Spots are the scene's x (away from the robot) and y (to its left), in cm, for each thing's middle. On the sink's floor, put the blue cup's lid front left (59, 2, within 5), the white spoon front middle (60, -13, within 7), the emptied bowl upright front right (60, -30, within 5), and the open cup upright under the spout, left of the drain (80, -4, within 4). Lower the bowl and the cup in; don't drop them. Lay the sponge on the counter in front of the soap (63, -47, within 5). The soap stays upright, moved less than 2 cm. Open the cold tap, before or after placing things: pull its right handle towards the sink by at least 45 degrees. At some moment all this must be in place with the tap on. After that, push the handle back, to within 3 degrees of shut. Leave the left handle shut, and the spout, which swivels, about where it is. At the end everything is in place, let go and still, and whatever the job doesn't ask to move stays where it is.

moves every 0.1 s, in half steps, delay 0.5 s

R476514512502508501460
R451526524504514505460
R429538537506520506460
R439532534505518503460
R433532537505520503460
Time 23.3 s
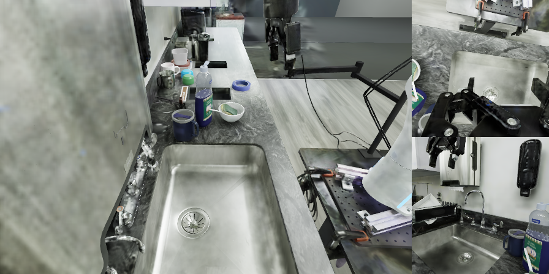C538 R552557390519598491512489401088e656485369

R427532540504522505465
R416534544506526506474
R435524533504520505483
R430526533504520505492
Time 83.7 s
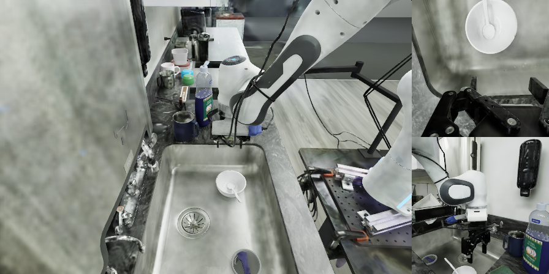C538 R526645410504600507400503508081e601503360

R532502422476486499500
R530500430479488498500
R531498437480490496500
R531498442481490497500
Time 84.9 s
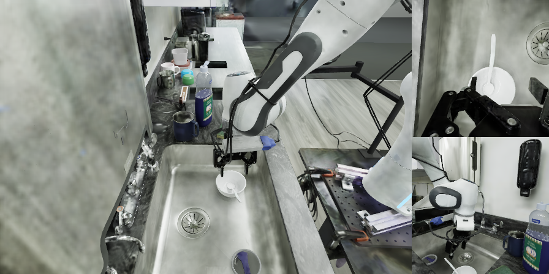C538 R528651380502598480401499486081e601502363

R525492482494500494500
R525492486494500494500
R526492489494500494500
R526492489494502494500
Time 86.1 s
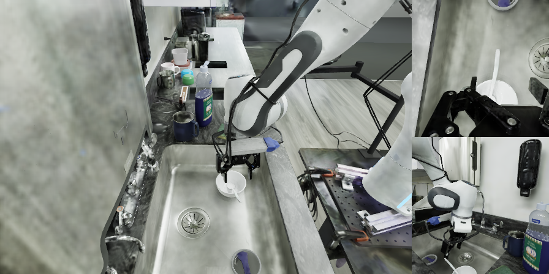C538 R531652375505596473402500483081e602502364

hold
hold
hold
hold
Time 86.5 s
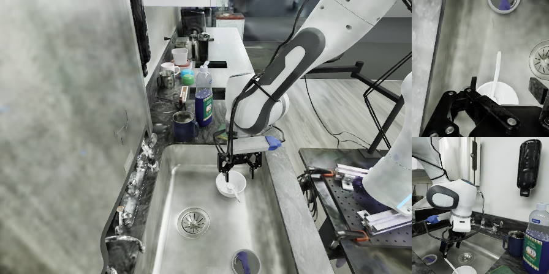C538 R532650374505596472401500483081e603501364

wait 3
R500524496503502499460
R500544491503502499460
R499564484502504501460
R496572482502504501465
R490560488503502504474
R488554493503500504483
R483544498502498505492
R483540498502498505500
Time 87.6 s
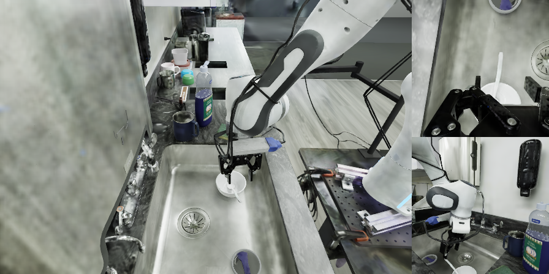C538 R533653374505596472401501484066e602502364

R482532500503496506500
R485528499503496506500
R485526499503496506500
R486526497502496505500
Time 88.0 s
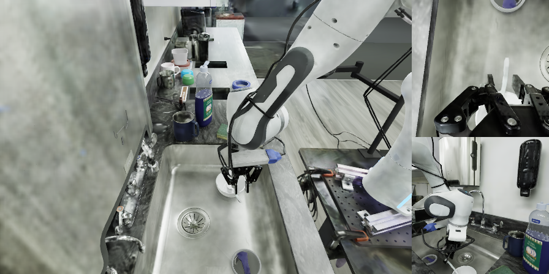C538 R534661371506596472401503487035e597506362

R486528497502496505500
R485530499502498505500
R486526501502498505500
R486520501502496505500
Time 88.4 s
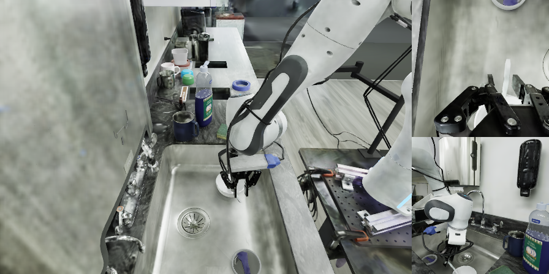C538 R534664370506596472401503487035e595508362

R486514504502496505500
R485510503503496506500
R486508504503496508500
R487508502502496505500
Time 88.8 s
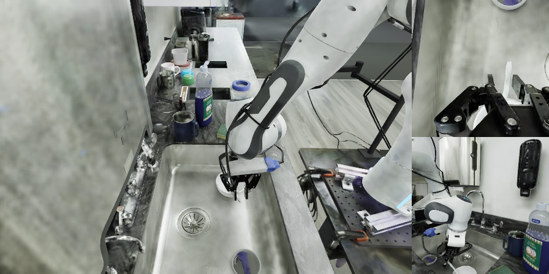C538 R534667369506596472401503487035e593509362

R490508502
R495506502
R495504502
hold
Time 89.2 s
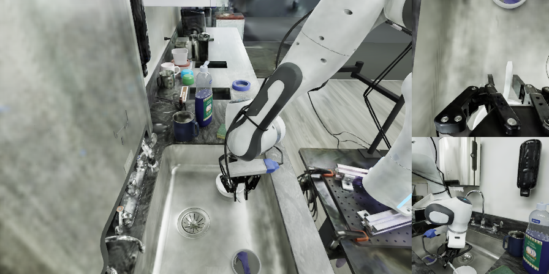C538 R534668369506596472401502487035e592510362

hold
hold
hold
hold
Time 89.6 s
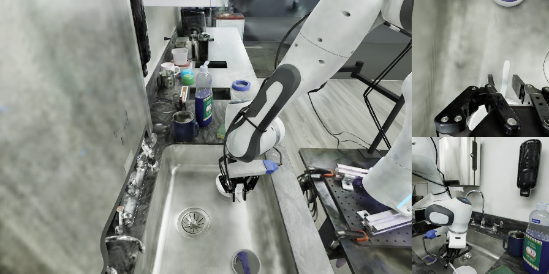C538 R532669370505596473401501485035e592511362

R503498499500502500464
R503498499500502500464
R503498499500500500466
R503498499500500500475
R503498499500500500484
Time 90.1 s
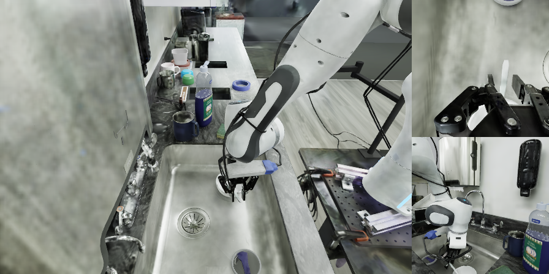C538 R532669370505596473401500485035e592511362

R503498499500500500490
R503498499500500500490
R503498499500500500490
hold
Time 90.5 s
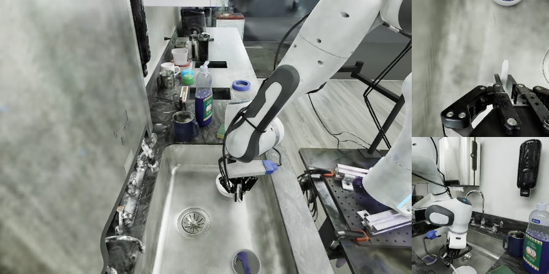C538 R532669370504596473401500486012e592511362

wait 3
R503482499
R503464499
R503442499
R504424500
R509406500
R514392499
R516416495
R520444492
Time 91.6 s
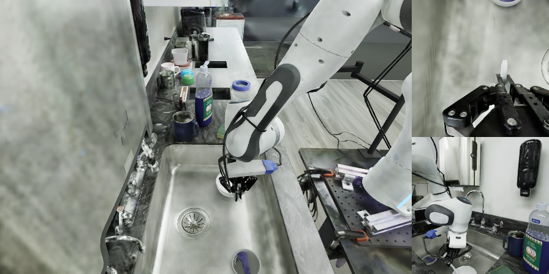C538 R531668369504596473401500486009e593510362

R522472493501500494490
R521490495502500492490
R517496498502500492490
R512494499502500492490
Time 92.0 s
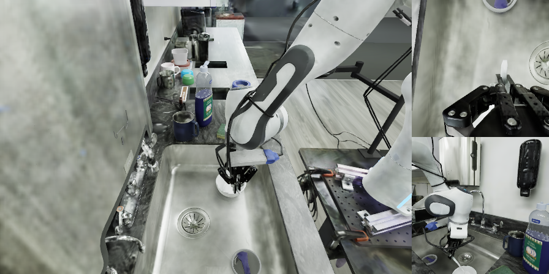C538 R530657370502596473401498485009e599504363

R507494499
R503492499
R498494499
R498496499
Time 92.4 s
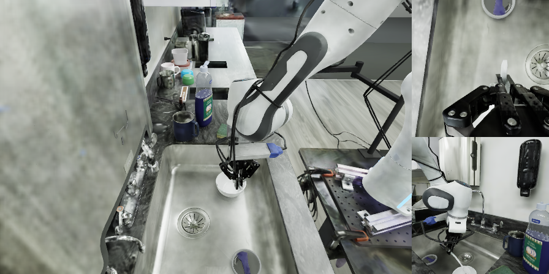C538 R531652370502596472401497485009e603501363

R496498500
hold
hold
hold
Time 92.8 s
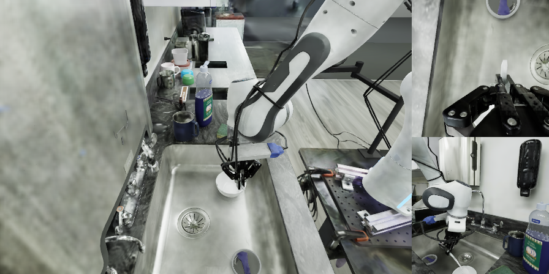C538 R533652370504596473401501485009e603501362

R491500491506514494490
R484498483512528486490
R480498474515538481490
R475502466518542478490
R474512464519544476490
R471524464520544474490
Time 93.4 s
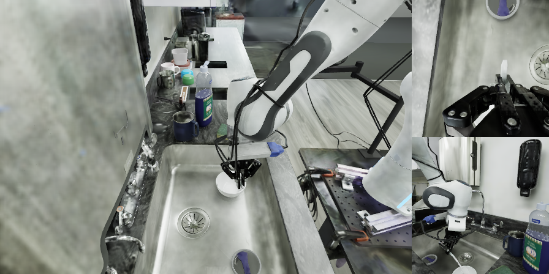C538 R532651369505596473401501486009e604500361

R471540460522546475490
R469552456525546479490
R468566449526546480490
R468576445526544480490
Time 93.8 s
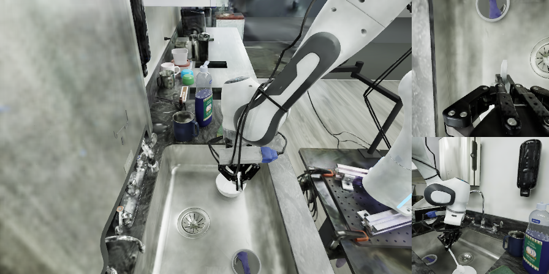C538 R530649365509597478401510505009e604501358

R469582447526542480490
R471586453526542480490
R474596468519530485490
R478598482512516490490
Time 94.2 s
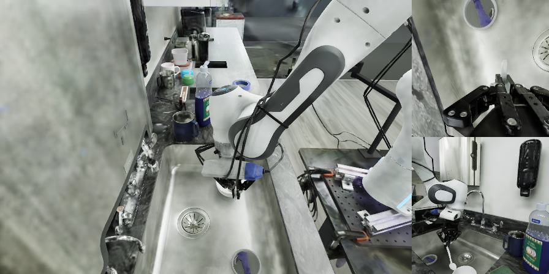C538 R528651358516597485407520530009e600505351

R481596492505506496490
R484586492
R486568488
R485558485
